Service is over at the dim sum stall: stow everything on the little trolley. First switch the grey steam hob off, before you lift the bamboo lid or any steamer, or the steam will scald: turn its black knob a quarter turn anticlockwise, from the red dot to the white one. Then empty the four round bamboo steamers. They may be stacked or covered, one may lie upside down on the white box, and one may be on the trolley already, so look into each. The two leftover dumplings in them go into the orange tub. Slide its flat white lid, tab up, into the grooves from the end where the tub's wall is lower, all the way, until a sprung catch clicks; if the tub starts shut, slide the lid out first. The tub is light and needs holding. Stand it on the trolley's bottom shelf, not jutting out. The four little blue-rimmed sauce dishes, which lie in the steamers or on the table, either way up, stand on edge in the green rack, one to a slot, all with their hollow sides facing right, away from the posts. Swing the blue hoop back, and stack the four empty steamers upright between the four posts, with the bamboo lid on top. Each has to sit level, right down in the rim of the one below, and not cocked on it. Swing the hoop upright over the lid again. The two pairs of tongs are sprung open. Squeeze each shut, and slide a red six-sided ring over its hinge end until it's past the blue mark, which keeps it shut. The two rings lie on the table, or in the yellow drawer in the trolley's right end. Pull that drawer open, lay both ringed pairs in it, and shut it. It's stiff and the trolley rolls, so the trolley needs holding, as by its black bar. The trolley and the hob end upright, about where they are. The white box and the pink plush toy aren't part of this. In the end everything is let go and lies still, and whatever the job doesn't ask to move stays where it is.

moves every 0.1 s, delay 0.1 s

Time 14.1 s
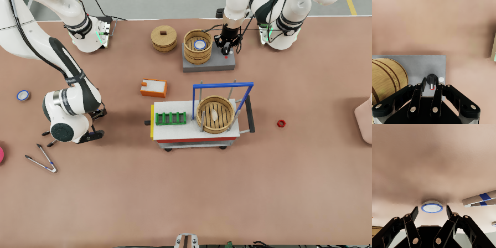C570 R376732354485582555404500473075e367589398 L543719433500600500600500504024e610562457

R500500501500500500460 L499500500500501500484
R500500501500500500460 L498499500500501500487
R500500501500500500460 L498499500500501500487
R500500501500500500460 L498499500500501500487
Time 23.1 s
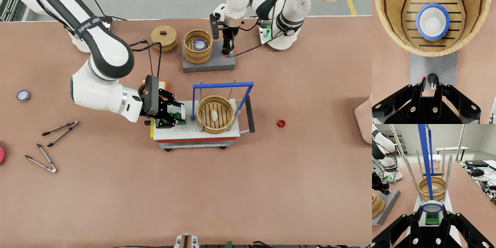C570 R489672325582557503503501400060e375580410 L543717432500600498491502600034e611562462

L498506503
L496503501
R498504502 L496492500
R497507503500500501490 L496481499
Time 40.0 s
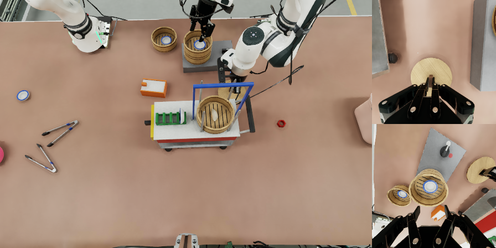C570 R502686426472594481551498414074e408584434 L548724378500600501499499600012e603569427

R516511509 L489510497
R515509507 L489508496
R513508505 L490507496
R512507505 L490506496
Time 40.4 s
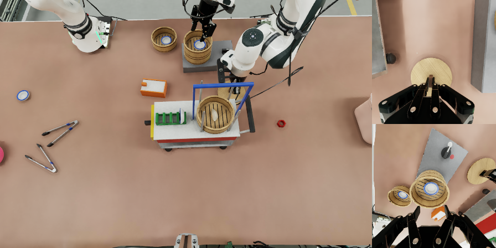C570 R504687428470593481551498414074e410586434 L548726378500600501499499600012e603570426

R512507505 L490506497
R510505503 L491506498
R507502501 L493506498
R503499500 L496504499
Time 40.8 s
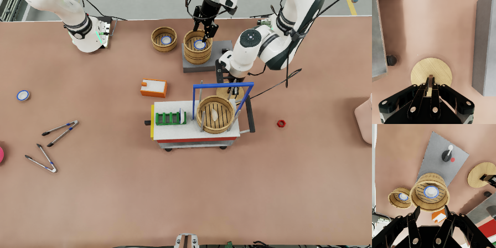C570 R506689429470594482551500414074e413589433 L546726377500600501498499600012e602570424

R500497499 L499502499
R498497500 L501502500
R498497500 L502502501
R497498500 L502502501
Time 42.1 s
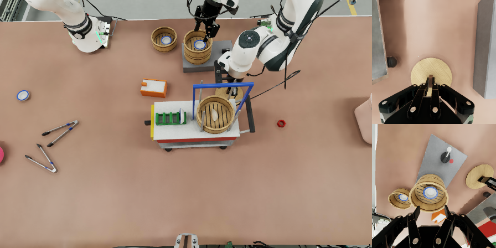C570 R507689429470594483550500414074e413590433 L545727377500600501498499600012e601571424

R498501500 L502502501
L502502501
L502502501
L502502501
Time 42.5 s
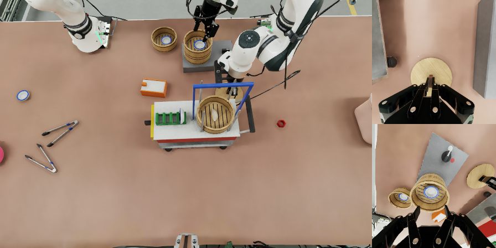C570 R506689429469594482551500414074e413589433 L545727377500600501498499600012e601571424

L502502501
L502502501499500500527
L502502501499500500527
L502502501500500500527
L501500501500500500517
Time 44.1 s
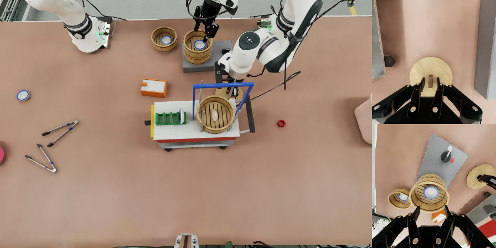C570 R506689429470594482551500414074e413589433 L546728377500600501498499600039e601571423

R498525506 L500447499
R499525504 L503441498
R501526501 L505437496498501499500
R503526499 L505436496
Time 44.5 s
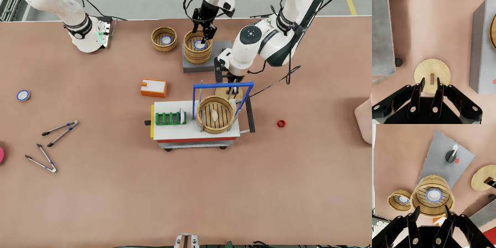C570 R505695431470594483551501414074e413589433 L544719376499600500497500600039e604568430

R505528498 L504437497498500499500
R506523498 L503451500
R507522497 L502452500
R507521497 L502452500500501500500
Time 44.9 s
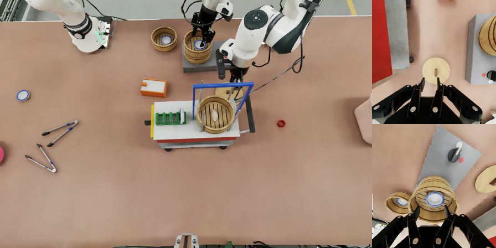C570 R504700432470594484550502414074e414591432 L544704373500600497496503600039e608564441

R507521497 L501447498
R507518497 L500454499500501500500
R507514498 L500451499499501500522
R507511498 L500450499499501500522
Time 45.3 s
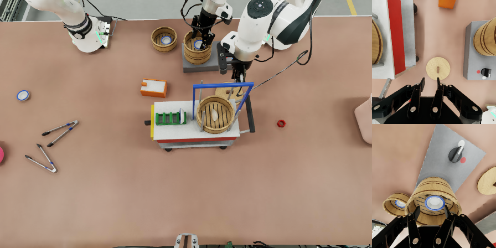C570 R504704432470594485550502413074e415592431 L544693370501600496496504600040e610562448

R507509498 L500445499500501501522
R507508498 L500454501500501501508
R506507499 L500452499
R506505499 L500451499500501501500
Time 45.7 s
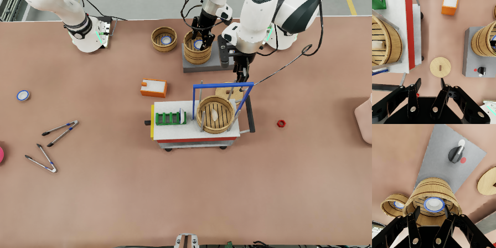C570 R504705431470594483550501414074e415593431 L544681368501600493495507600061e612562454

R506502499 L499447497
R505500498 L499455500
R503498498 L498454499500502501500
R501498499 L497452498499502501500
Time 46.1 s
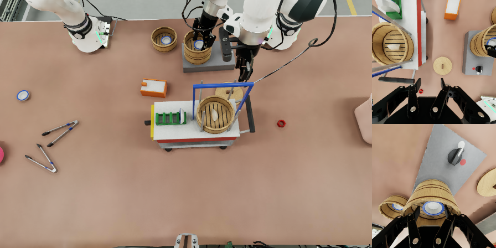C570 R506707431470594483550500414074e416594432 L543670364502600491495509599061e614561458

R499498500 L497448496
R497499500 L499456498
R497499501 L498455495499502501500
R498499501 L498454492498502501500
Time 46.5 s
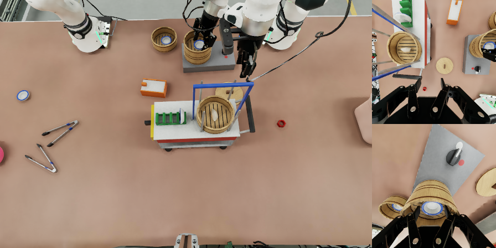C570 R506706431470594483550500413074e417594431 L542659361501599489494511599061e614561459

L497450490498503500500
L499458494499503500500
L499457492498503499500
L498456489498503499500
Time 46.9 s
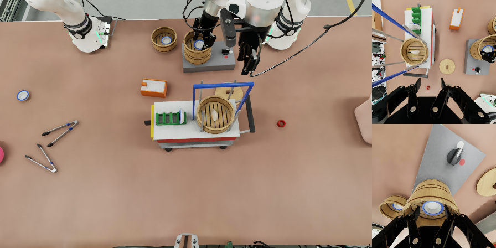C570 R506706431470594482550500413074e417594432 L540648356499599486493514599061e614561459

L497452486498503498500
L497461490499503498500
L494461487500503498500
L492462484501503499500
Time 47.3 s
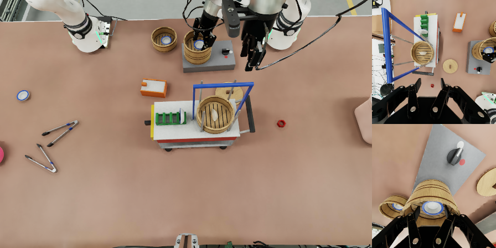C570 R506706431470594482550500413074e417594432 L540636352499598482493518598062e614561458

L490459480501503499500
L491466484501503499500
L489467480500504498500
L488468477499504498500
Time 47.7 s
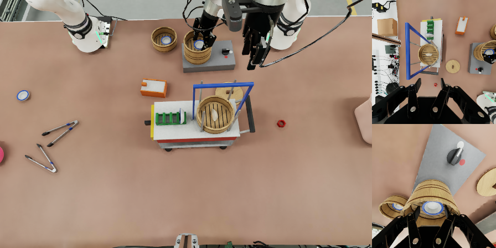C570 R506706431470594482550500414074e417594432 L538627345499598480493519598062e613562454

L488472481500503498500
L485476477499503499500
L482479473497503499500
L485485481498503499500
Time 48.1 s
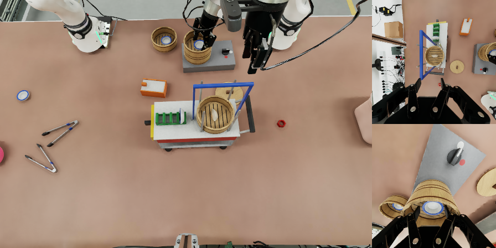C570 R506706431470594482550500414074e417594432 L536621337500597477495523597062e611562447

L485495482499502499500
L486503484499501499500
L488503488
L490506493
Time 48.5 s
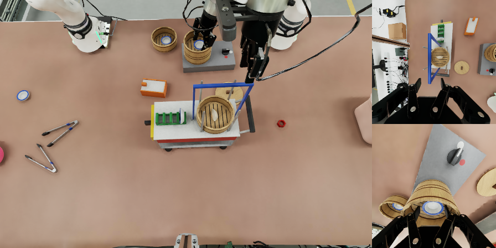C570 R506706431470594482550500414074e417594432 L533621330501597475496525597062e608564441

L492506497
L494505500
L495504501
L497503503
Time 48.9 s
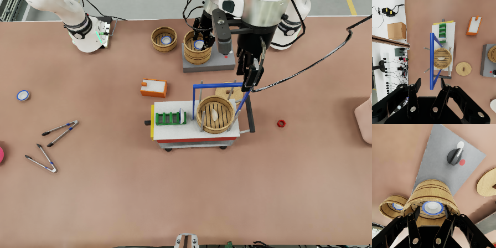C570 R506706431470594483550500414074e417594432 L532626327501597475496525597062e607565437

L497503504
L498504504
L499504504
L499503504
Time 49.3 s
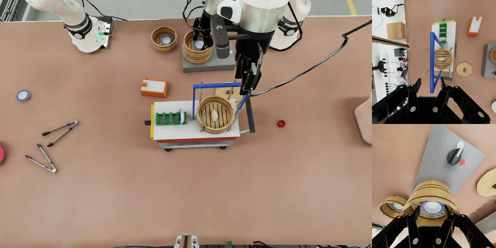C570 R506706431470594483550500414074e417594431 L531628326501597475496525597062e607565436

L500500505
L500498505
L500495505
L500494505
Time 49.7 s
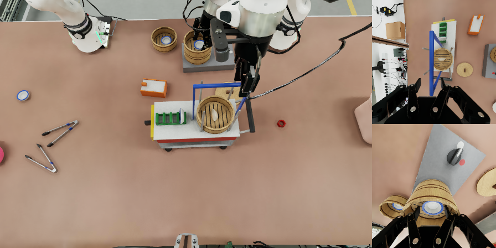C570 R506706431470594483550500414074e417594431 L531630326501597475496525597062e607565436

L500494506
L499494506
L500494506
L500494505
L502495504
L503497504
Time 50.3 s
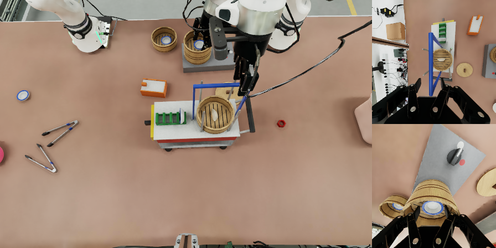C570 R506706431470594483550500414074e417594431 L530629326500597475496525597062e607565436

L503499503
L502501503
L502502502
L501502502
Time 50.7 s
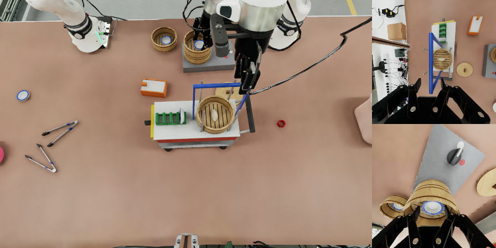C570 R506706431470594483550500414074e417594431 L531628327501597474496526597062e607565437

hold
hold
hold
hold
R499500500500500500460 L500499500500500500460
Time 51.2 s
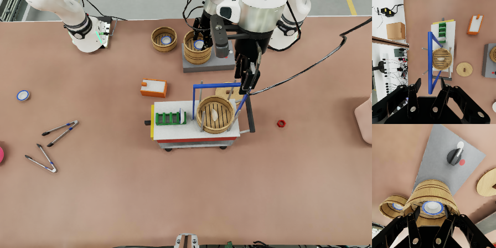C570 R506706431470594483550500414074e417594431 L531629327501597474496526597062e607565437

R499500500500500500460 L499499500500501500460
R499500500500500500460 L499500500500501500460
R499500500500500500460 L499500500500501500460
R499500500500500500460 L499500500500500500473
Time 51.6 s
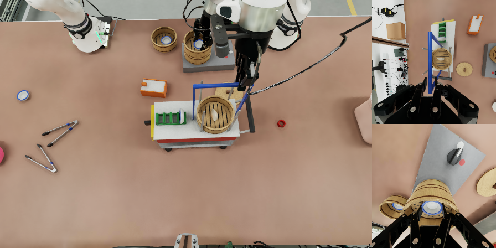C570 R506706431470594483550500414060e417594431 L531629327501597474496526597024e607565437

R499500500500500500460 L500500500500500500479
L499500500500500500487
L499500500500500500487
L499500500500500500487
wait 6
L500501492
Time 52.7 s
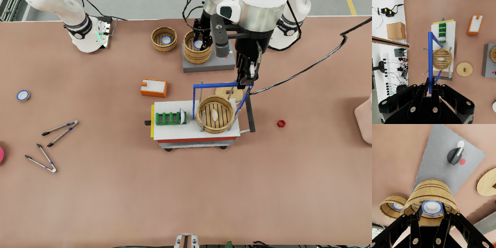C570 R506706431470594482550500414060e417594431 L531629327501597474496526597012e607565437

L501501484
L501503470
L502504457
L503507446
L503510438
L503514437
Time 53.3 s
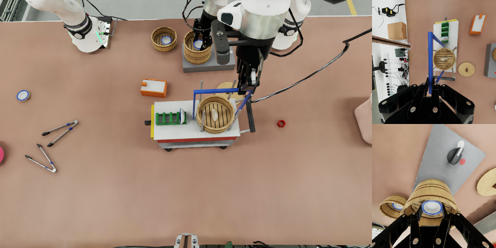C570 R506706431470594482550500414060e417594431 L531629321501597474497526597013e606566432

L503518438
L502521441
L502524443
L502520457
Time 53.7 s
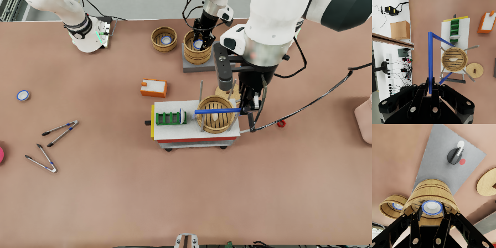C570 R506706431470594482550500414060e417594431 L532632307500597474497526596013e604571422

L501521461
L501520465
L501519469
L501519471
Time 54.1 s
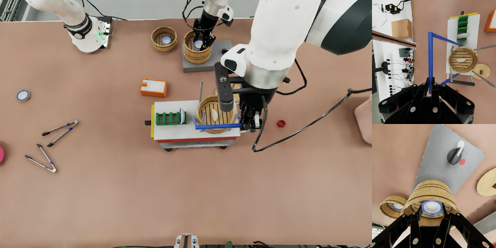C570 R506706431470594482550500414060e417594431 L532636298500597474496526596013e602576414

L501518474
L501517476
L501516479
L501515481
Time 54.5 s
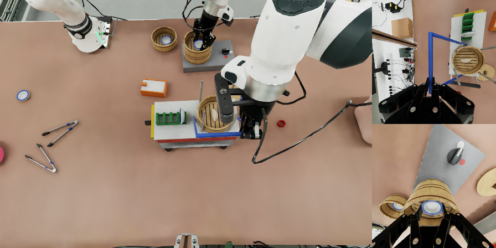C570 R506706431470594482550500414060e417594431 L532639293500597474496526597013e601579410

L501514482
L501514482
L500514483
L500513485
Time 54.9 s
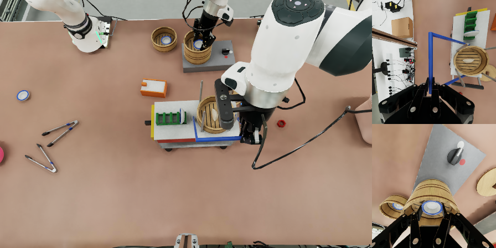C570 R506706431470594483550500414060e417594431 L533641291500597474496526597012e600581408

L500511487
L500510489
L500509490
L500508490
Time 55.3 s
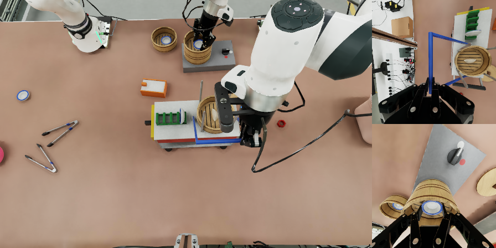C570 R506706431470594483550500414060e417594431 L533642290500597474496526597012e600582407

L500508490
L500508491
L500506493
L500503496
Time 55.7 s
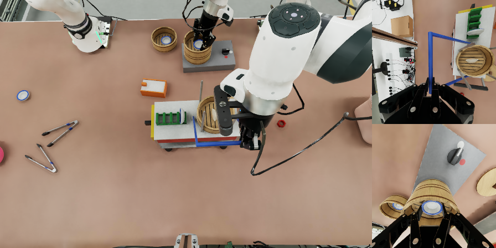C570 R506706431470594483550500414060e417594431 L533644288501597474497526597012e599583406

hold
hold
L500498502
L500498502
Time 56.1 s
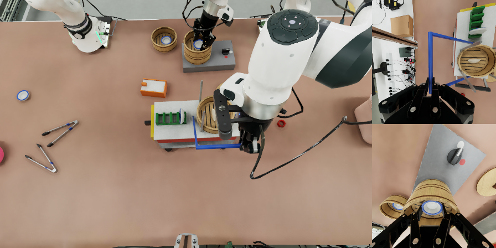C570 R506706431470594483550500414060e417594431 L533645286501597474497526597012e598585404

L500498502
L500498502
L500498502
L500498502
L500498502
L500498502
L500498502500500500532
L500498502500500500532
L500498502500500500532
L501498502500500500522
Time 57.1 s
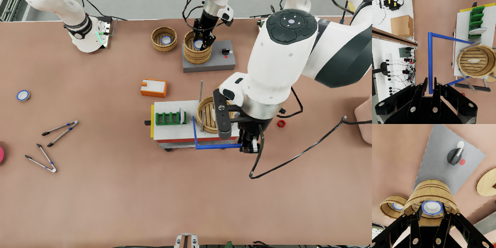C570 R506706431470594483550500414060e417594431 L532645287501597474497526597030e598585405

L503498501500500500508
L504499500
L503501500
L503502499
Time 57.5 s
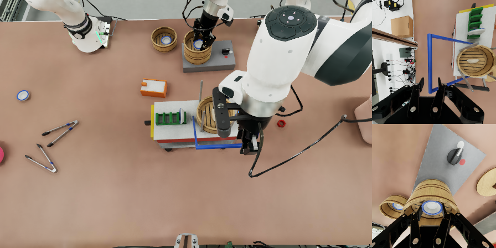C570 R506706431470594483550500414060e417594431 L532644287501597474497526597045e598584405

L503502500
L502502500
L501502501
hold
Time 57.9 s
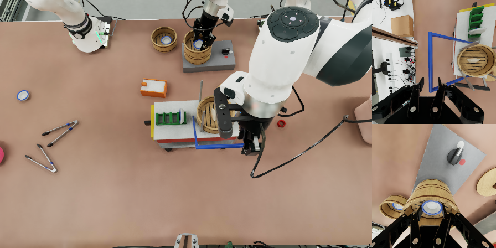C570 R506706431470594483550500414060e416594432 L533644287501597474497526597045e599584405

R500490500 L499491503
R500480500 L499481505
R500462500 L498471516500501502500
R500445499 L497464526501501503500
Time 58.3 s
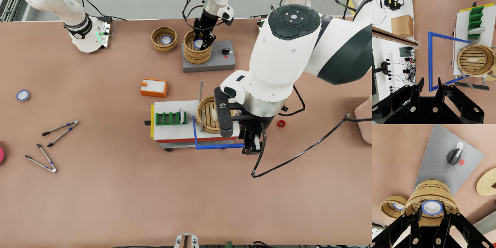C570 R506704431470594483550500413060e416593432 L533642287501597474497526596045e599583406

R497440491501500497490 L495470538502502506500
R496442484502501494490 L495479546504502507500
R492458471503502490490 L498489551504503508500
R487475461504503487490 L498495551503503508500
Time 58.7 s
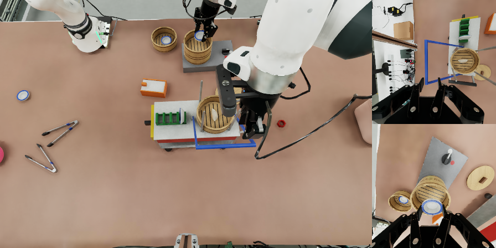C570 R507688429475596485549499413060e410586433 L532633297497597475496524597045e602577413

R484487456504504484490 L498498551502503509500
R481492455504504483490 L498498551502503509500
R480492457504504483490 L496499551502503509540
R480489459504503483490 L495499551502502509540
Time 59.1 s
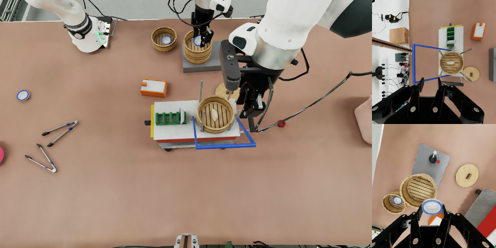C570 R505684415491599492544496410060e397577431 L531632311489597479497521598045e606569425

R482487461503503483490 L493501550501502509540
R483486461503503482490 L491502548501503509530
R484486461503504482490 L489505547500503509516
R485486461503504483490 L487507545500503509500
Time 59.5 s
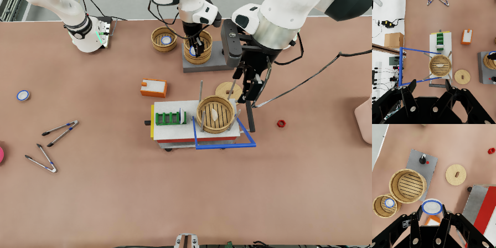C570 R501682401511599498538494408060e386571433 L529633326481597483497517598087e609564437

R486485461503504483490 L485510543500503509500
R489485462503503483490 L484513542500503509500
R490485463503503483490 L481514540499503509500
R491485463503503483490 L478515539499503509500
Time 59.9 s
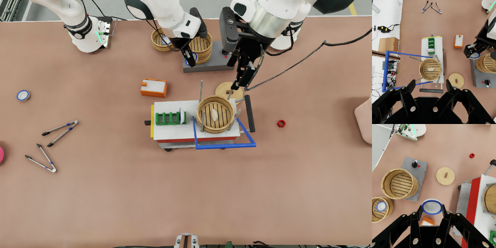C570 R496679387530595502531492405060e379568435 L526638339474595485499515599089e611562448

R492485463503503483490 L476515538500503509500
R494485463503503482490 L474515537500503509500
R495484464503503482490 L472515534500503510500
R496484464504502482490 L471516532501503510500
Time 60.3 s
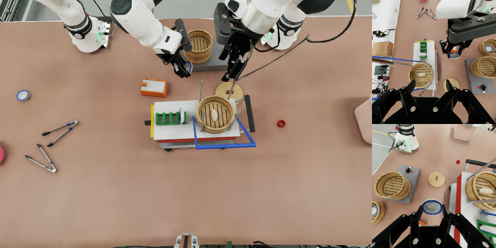C570 R491676373548588503524491403060e376567435 L520645350467593487500514599089e612562455

R498484464504502482490 L469516531501503510500
R501483463505502481490 L468516530502503510500
R504484463506502480490 L465516528502503511500
R508484463507501479490 L464517526503503511500
